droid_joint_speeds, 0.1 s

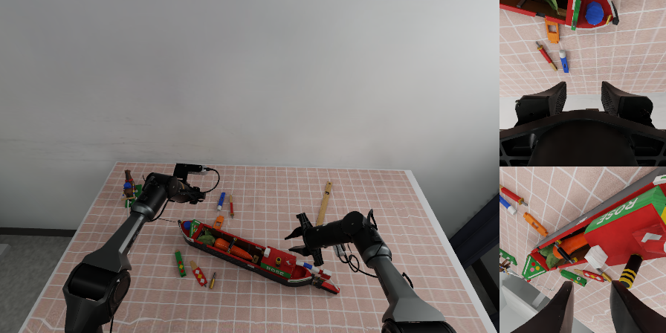R joints 3 93 -69 43 60 43, 350 -146 176, 22 61 -76, -79 -34 -51, 26. L joints -11 114 -105 -1 54 -5, 507 184 186, 50 -9 -86, 13 99 -3, 45. Camera -43 -37 890, 70 2 -71, 3 -100 0

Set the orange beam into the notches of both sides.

[0.04, 0.11, 0.05, 0.56, -0.17, -1.56, 0.74, -0.24, 0.64, -0.52, 0.03, 0.18, -0.08, 0.54]
